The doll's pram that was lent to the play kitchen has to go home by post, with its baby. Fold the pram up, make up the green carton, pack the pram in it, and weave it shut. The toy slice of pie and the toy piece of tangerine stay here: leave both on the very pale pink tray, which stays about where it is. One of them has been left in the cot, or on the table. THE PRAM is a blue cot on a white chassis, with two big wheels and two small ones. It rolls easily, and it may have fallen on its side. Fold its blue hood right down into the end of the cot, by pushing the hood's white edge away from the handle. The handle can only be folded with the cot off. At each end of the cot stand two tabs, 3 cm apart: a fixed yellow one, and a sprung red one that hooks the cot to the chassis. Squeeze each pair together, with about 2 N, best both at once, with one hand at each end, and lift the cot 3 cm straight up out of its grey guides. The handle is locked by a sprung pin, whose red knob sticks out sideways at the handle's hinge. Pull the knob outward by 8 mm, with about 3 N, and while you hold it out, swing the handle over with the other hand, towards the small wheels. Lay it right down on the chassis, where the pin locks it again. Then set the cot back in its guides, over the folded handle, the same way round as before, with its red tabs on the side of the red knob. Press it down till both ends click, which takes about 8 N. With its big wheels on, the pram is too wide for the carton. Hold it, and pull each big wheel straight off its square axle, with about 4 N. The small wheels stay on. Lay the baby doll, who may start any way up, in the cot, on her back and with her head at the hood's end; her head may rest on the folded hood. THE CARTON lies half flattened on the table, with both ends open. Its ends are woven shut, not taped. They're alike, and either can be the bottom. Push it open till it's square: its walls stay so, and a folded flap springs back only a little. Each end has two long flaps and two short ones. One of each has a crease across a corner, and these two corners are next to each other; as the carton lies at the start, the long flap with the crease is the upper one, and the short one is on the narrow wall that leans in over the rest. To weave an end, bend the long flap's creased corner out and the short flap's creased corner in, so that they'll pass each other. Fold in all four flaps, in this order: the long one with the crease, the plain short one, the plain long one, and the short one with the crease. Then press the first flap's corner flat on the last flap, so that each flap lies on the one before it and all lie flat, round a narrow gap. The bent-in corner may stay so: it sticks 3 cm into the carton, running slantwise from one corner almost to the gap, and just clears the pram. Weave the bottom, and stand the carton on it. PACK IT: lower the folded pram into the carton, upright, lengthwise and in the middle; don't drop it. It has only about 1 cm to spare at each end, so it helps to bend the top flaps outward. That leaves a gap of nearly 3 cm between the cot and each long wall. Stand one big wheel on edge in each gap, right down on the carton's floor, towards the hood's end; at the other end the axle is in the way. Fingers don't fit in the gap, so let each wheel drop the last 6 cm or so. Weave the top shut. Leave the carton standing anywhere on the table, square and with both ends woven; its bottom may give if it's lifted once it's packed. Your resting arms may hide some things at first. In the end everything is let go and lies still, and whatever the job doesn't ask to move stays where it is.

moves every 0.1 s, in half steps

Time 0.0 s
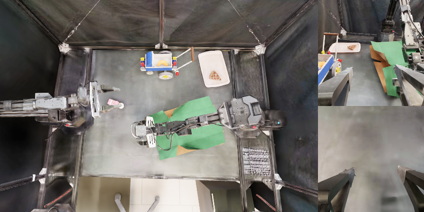C578 R469739262426566489490505599064 L458685299599508513513494401065

R506470499501498498500 L503506499499500509500
R513444499503498495500 L507514497499502521500
R513410501502496497500 L511508498498502525500
R507414500 L512496496499502516500
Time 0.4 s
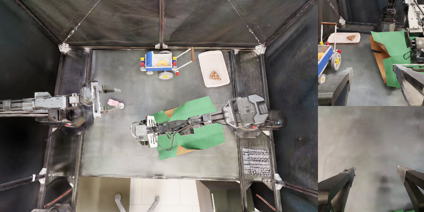C578 R472734262430570489489504599064 L458689298597520512514495401065

R510412499503496499500 L508498498500502519500
R517404504504498498500 L506498499499502521500
R520394506506498499500 L504500498498502525500
R511416505 L504494498499502516500
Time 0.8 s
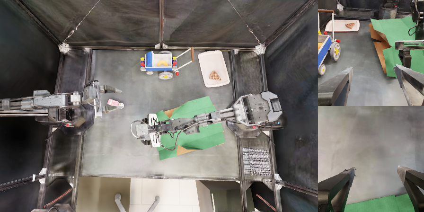C578 R477722263433574490488502599064 L458691298593534511514496401065

R521424508504500498500 L500496496499500516500
R533426519504500493500 L498496496499500521500
R543414525504500490500 L495496497500502526500
R526430519 L498494499501500517500
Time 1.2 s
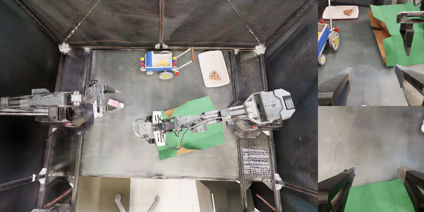C578 R484714265439579492488500599064 L456693298588547511514497401065

R536450530503504492500 L496492500499500516500
R547456537503504488500 L492490497500500519500
R565460544505504482500 L488492497499500523500
R550472537502504485500 L492492497499500516500
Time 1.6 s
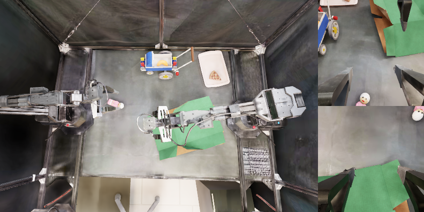C578 R492708270446584495490500599064 L454694297581558510514498401065

R552476533502504485500 L488488500498500515500
R562478533502504482500 L484488499497500519500
R573474537501504479500 L481488500497498524500
R553480529501504487500 L487486501499498516500
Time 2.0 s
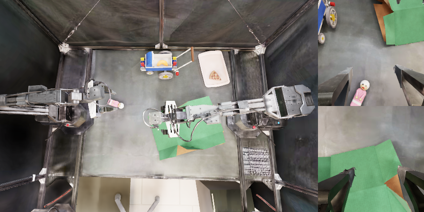C578 R503706275457590497492500600064 L450694297572569509514499401065

R555482526500504486500 L496490500499496516491
R565482525499502483500 L502492497498494518491
R576478530500502481500 L504496493498494522495
R556484524500502486500 L505494496500496514500
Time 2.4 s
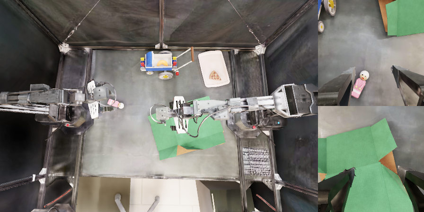C578 R514703279466594497493500600064 L449696296562578510517500401057

R556490519500502486490 L529500492501492510490
R568494520499502483490 L551506490500486507490
R581494521499504480494 L566516483502486508494
R559496516498502485500 L551504487503490502500
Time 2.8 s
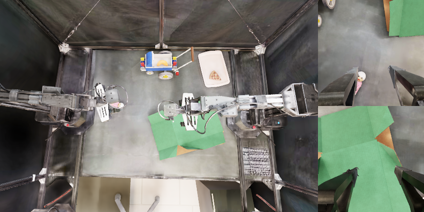C578 R526702282476597497495502600055 L456700294554583515525501403047

R557502515498502485493 L551506483504494498488
R569510515497502482493 L559508474503492495488
R579514517498502477500 L568514465503494495493
R558510513498502485500 L551506473503496495500
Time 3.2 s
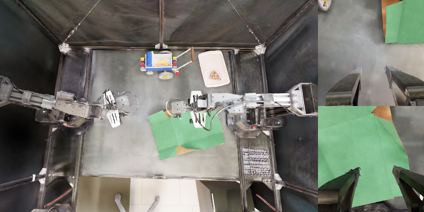C578 R537704284487599497497503600049 L464705289552583519529503404035

R557516511496500483489 L548508469502498494490
R567522510496500481489 L553512462503496492490
R577528513495502478494 L558516449501498491494
R552520507495502485500 L543506463503500492500
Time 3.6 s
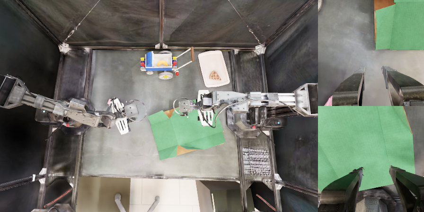C578 R549707286497600495498505600038 L471710283553582521532504405025

R556520505496502483487 L539508461501502491490
R565524502495502482487 L544514454501500491490
R579528503494502480492 L549522441499502490495
R580528501492502479486 L546524435499504490492
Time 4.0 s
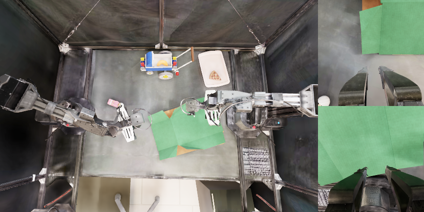C578 R560711286507599492500508600023 L477716275554581521532503405014

R582526498493502477486 L542524434499504490493
R578526497492502479492 L536520435499504490500
R553518498494500484500 L529508455498504492500
R544516497494500487487 L525504461498504492491
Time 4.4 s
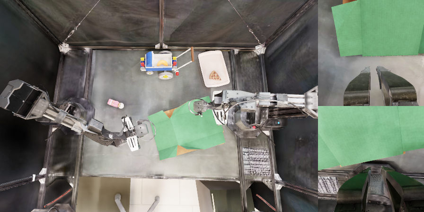C578 R572714286517598489502511599008 L482723266556580520530502405005

R543514496496500488487 L520502465498502492491
R542514494494502487500 L518502464498502492500
R535512497496502488500 L517498466497502493500
R530510498495500490500 L516494472497502493500
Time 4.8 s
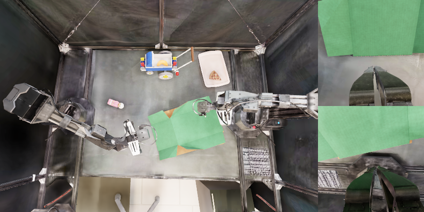C578 R578716285523597487503512599000 L483727261557580519529502404000

R525508497495500492500 L516490479497502493500
R521508497495500492500 L516488479498502492500
R518508497495500492500 L515490481497502493500
R518506497496500491500 L515488481497502493500
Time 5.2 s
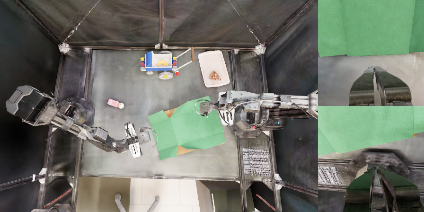C578 R581717285525596486504514599000 L484729258557580518528501404000

R515506498497500493500 L514484485497500493500
R511504498 L511482490497498493500
R506504499 L511478490498500492500
R503502499 L509478496498500492500
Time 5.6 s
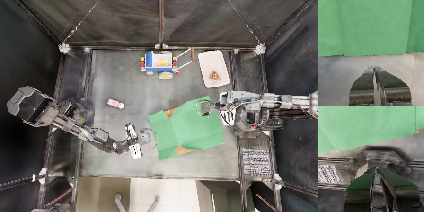C578 R583717284526596486504514599000 L484729257558580518528501404000

R498502499 L508478498499500494500
L506482502
L506480502
L509478501499500494500
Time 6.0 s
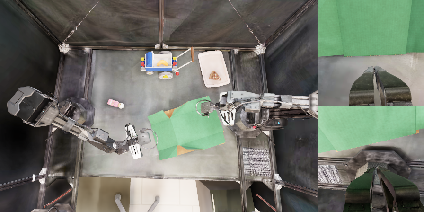C578 R583717284526595486504514599000 L484729257558580518528500404000

L507478500499500494500
L508480498
L507478500499500494500
L507480500
